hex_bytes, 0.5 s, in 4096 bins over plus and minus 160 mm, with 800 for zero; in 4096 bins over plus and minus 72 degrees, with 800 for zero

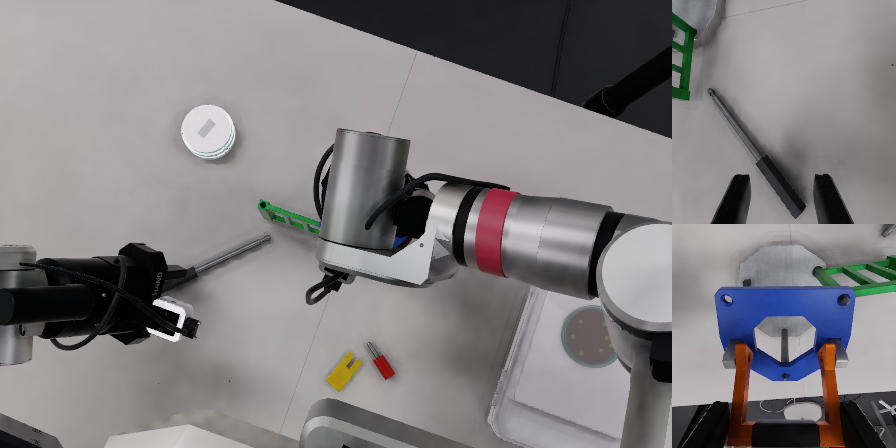R 53 907 186, 12 96 25, -89 -1 46, 74. L -215 1014 72, 55 83 10, -27 29 -92, 42. Camera 1067, 0 99 16, 100 0 0

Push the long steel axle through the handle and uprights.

8008008008008008009CF6FC83F799950941413852
